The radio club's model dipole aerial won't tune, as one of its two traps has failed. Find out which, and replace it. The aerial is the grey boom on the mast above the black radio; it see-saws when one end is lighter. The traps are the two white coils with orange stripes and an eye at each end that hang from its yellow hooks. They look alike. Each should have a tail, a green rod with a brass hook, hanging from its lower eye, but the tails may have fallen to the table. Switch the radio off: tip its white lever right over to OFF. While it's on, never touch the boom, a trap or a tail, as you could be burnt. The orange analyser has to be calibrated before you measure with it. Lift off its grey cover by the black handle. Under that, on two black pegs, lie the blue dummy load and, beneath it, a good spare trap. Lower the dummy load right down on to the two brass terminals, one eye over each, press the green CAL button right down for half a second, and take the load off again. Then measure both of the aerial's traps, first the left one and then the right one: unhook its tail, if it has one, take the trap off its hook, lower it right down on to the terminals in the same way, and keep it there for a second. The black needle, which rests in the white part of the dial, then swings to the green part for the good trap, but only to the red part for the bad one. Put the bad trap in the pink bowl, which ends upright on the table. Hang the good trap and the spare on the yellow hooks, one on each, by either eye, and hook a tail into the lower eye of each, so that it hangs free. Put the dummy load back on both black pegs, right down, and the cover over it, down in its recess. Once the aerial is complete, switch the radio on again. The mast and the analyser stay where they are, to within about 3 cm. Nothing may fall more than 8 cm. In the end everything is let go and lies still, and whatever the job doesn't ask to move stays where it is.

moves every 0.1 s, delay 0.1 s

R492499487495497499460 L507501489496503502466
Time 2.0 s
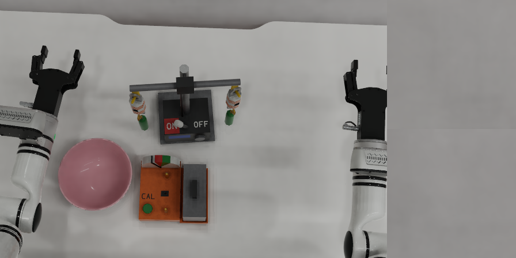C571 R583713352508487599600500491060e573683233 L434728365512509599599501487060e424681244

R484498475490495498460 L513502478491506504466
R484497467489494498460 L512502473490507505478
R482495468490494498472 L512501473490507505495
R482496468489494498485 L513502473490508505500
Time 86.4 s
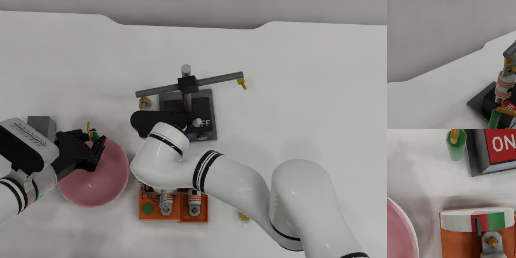C571 R486756299496600500600504500026e533654275 L457720318545564562581500442017e380638245

R500486500 L479498500500495500490
R495476502502496502490 L475499499500495501490
R489470503504493504490 L477498498500496500490
R483475504507489506490e514484514 L480498499500496500490
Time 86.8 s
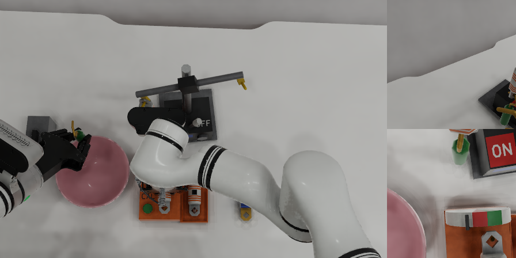C571 R484748300494600503600506505026e536652277 L449719319541564565585500447017e378636240

R480482505509486507490e512485512 L480499499500496500490
R479484505509484508490 L483499499500497500490
R478485505509485508490 L483500499500497501490
R479488505508486508490 L485499500500497500490
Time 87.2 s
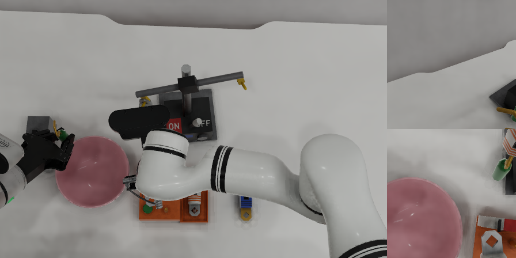C571 R476741302482597513595514527026e541648281 L441719319538564567587500451017e377634235

R478490504508485508490 L486499500500497500490
R479492505509486508490 L487500499
R478493504508486508490e506496503 L489500499500498500490
R478495504508485508490e506496503 L489499500
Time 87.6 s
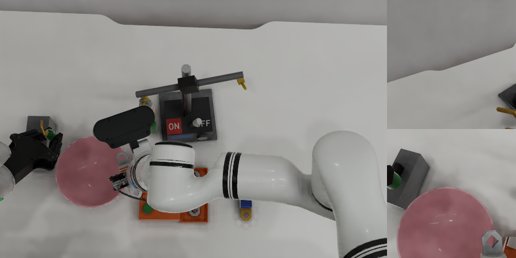C571 R467737304468593520585520548026e544648282 L436718319535564568589500454017e376633232

R478496505509485508490 L490499500500498500490
R478499504508486508490 L489500500500497501490
R479500504508486508490 L489500499
R479502504508487508490 L494499499
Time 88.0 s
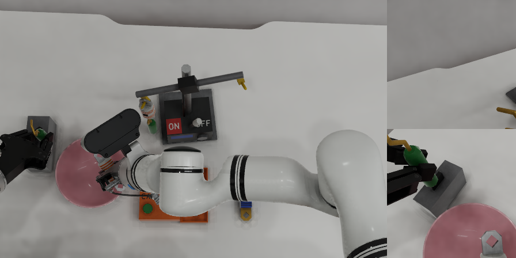C571 R458736307453585523570520569026e546648282 L432718319533564569590500457017e376632230

R479505502507487508490 L498500500
R481508502506488507490
R484510502505490506490
R488519501504493505490
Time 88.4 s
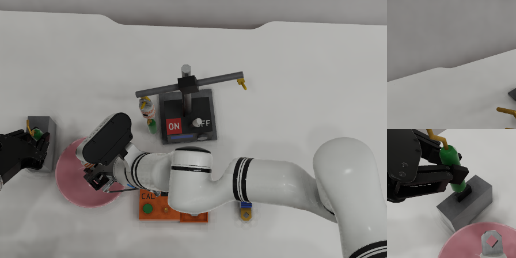C571 R450739309441578522554518583026e546652280 L432718319533564569590500457017e376632230

R491528501503496504490
R496534499
R499535499
R499522499
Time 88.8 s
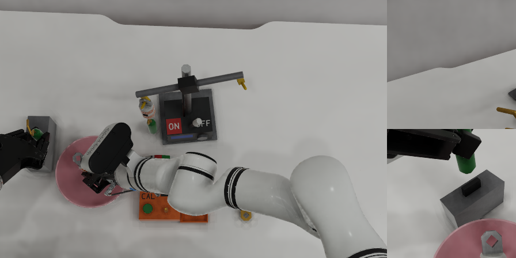C571 R448751309438575522548515586026e542657276 L432718319533564569590501457017e376632230

R499507499497503500490
R498499499
R498499499500500500514
R498499499500499500511
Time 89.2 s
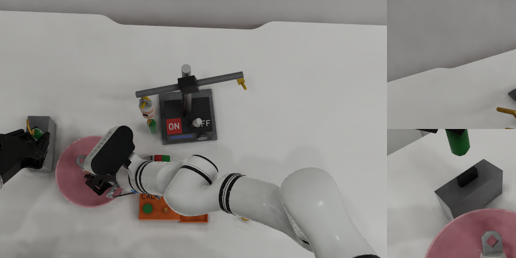C571 R448753309438576522551517584026e540660273 L432718319533564569590501457017e376632230

R499499499500499501508
hold
hold
hold
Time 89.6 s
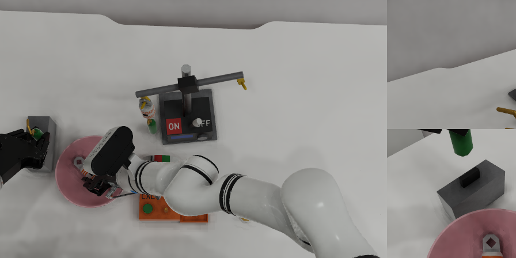C571 R448753309438575521550518585036e540660273 L432718319533564569590501457017e376632230

hold
hold
R506487499499502499500
R513473497499503498500
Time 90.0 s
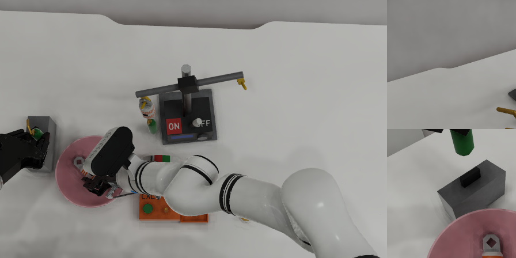C571 R449752309438576521553520582036e542659274 L432718319533564569590501457017e376632230

R516464497502499497500e531485517
R509478498e521497507
R513484498497506497500
R523483495493511494500
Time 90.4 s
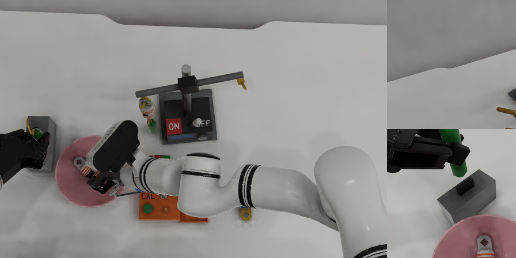C571 R454742307443579522557519580036e549654279 L432718319533564569590501457017e376632230

R527479496493513493500
R529481496493514491500
R528485496493514491500
R528488496492514491500
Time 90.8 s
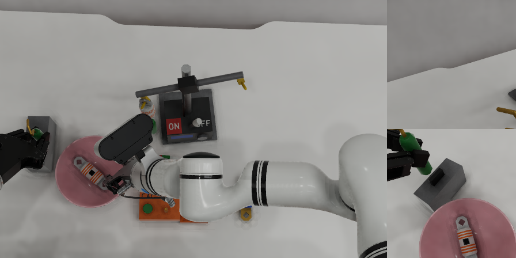C571 R466735305457587523575520563036e553649282 L432718319533564569590501457017e376632230

R529493495492514491500
R528496495492514491500
R529502495492514491500
R529505496492515491500
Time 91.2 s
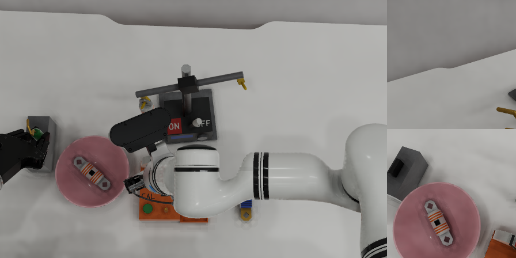C571 R478734302473595518589517543036e553646283 L432718319533564569590501457017e376632230

R526509497493513492500
R521510497494511494500
R517511495494509495500
R516512495494509495500
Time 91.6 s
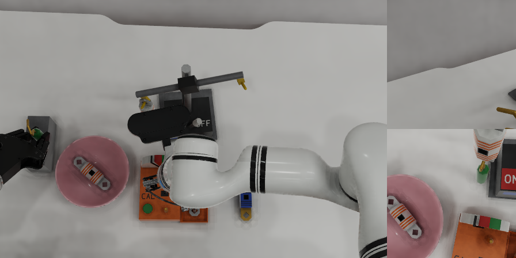C571 R488738301485598513596511525036e552646283 L432718319533564569590501457017e376632230

R514511496495508495500
R513511496496507496500
R511510497497506497500
R511510496496505497500
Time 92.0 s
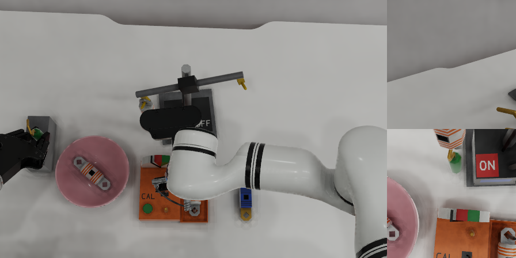C571 R493742300492599508599507514036e551647283 L432718319533564569590501457017e376632230

R510509496496505497500
R509508497497505497500
R508508497498504497500
R507507497498504498500
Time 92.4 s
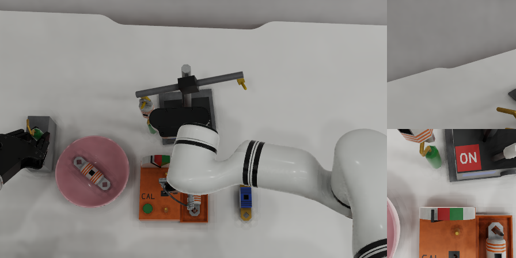C571 R497745299496600505600504507036e550648282 L432718319533564569590501457017e376632230

R504505497498502499500
R504504497498502499500
R505505497498502498500
R505504498498502498500e497496501
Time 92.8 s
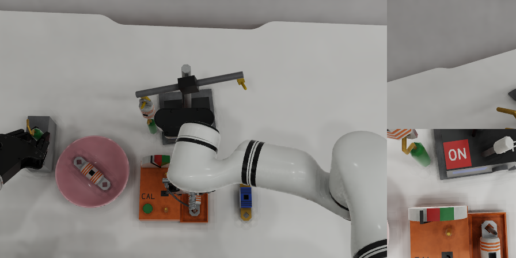C571 R499747298498600502600502503036e549649282 L432718319533564569590501457017e376632230

R504504498498502499500e497496502
R504504500499502499500
R505504500499502498500
R502502499
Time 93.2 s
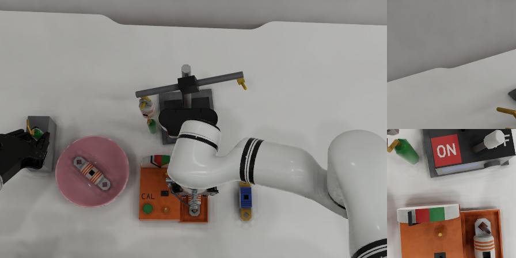C571 R501748298500600500600500500036e549648282 L432718319533564569590501457017e376632230

hold
hold
hold
R499511503
R498521508
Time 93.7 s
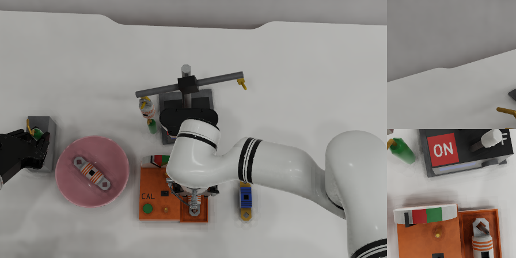C571 R501750298500600500600500501036e547649281 L432718319533564569590501457017e376632230

R499522506
R501519502
R501518500
R501518500
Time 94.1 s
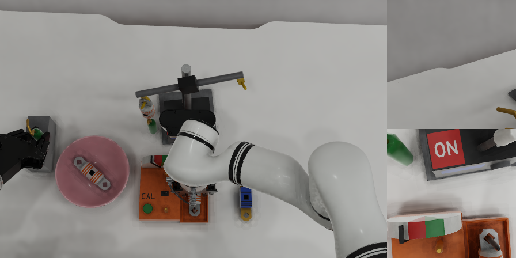C571 R500758300500600500600500501036e544653279 L432718319533564569590501457017e376632230

R500511499
R501504500e500498501
R501500501501500500464e502496503
R501500501501500500464
